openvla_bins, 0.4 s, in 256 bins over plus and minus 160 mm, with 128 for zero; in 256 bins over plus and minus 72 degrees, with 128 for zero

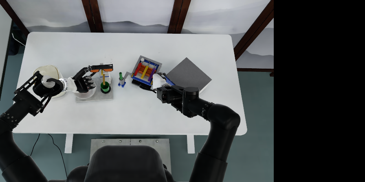R 157 -26 1143, 52 25 82, -78 -24 57, 22, tips -55 126 176, -62 174 194, -61 125 142, -81 131 131, -100 135 121. L -198 -98 1050, 59 -75 30, -2 36 93, 37, tips 44 106 194, 51 171 207, 49 121 147, 71 121 140, 92 120 134. Camera 1165, 1 -36 -93

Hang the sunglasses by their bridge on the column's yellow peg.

128 128 128 128 128 128 73 128 128 128 128 128 128 128 128 128 128 128 128 128 128 128 128 134 142 127 129 127 0 128 128 128 128 128 128 128 128 128 128 128 128 128 128 128
